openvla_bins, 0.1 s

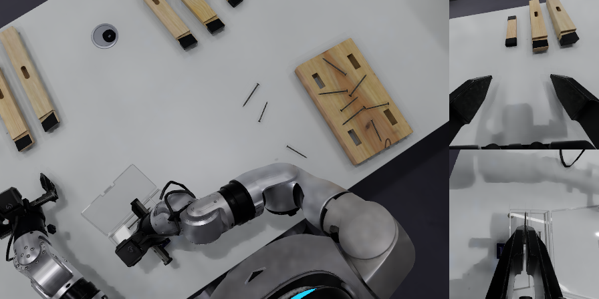R -165 174 716, -53 45 72, -66 -75 -2, 1. L -393 76 739, -48 -59 65, 85 -48 19, 85. Camera 773, 0 -18 -98

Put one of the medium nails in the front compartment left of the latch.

128 128 130 128 128 128 0 128 128 128 128 128 128 255
